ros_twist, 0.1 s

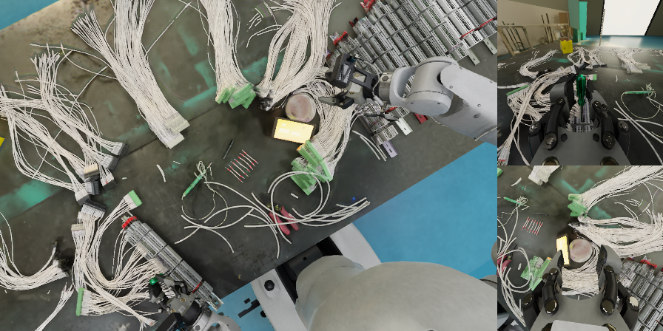R 469 -251 231, 59 49 -64, 64 -77 0, 60. L 271 415 164, 96 28 8, 28 -96 -1, 16. Camera 345 65 921, 8 -5 -100, -53 -85 0

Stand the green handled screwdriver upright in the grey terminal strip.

right_twist: {linear: {x: 0.000, y: 0.000, z: 0.000}, angular: {x: 0.00, y: 0.00, z: 0.00}}
right_gripper: {position: 0.060}
left_twist: {linear: {x: -0.018, y: -0.013, z: -0.002}, angular: {x: 0.07, y: -0.18, z: -0.05}}
left_gripper: {position: 0.000}
